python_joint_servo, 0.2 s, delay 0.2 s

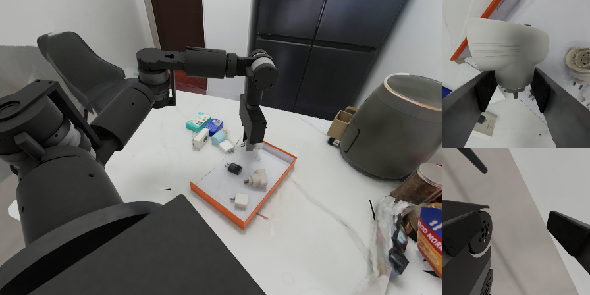R joints 92 -92 73 30 -10 -19 -157, 259 -404 -429, 23 3 -97, 6 -100 -2, 86. L joints -5 55 11 -72 -96 83 -5, 550 414 69, 0 0 -100, -52 -85 0, 41. Torso joints 479. Base. Head 50 46. Camera 123 60 607, 45 53 -72, 76 -65 0
right.servo_j([1.604, -1.597, 1.267, 0.526, -0.166, -0.338, -2.746])
right.gripper.move(0.086)
left.servo_j([-0.090, 0.961, 0.195, -1.263, -1.684, 1.456, -0.088])
left.gripper.move(0.041)
torso.move(0.479)
base.move(0.000, 0.000, 0.000)
head.move(0.872, 0.802)

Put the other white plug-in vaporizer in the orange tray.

left.servo_j([-0.046, 0.961, 0.210, -1.262, -1.663, 1.407, -0.088])
left.gripper.move(0.030)
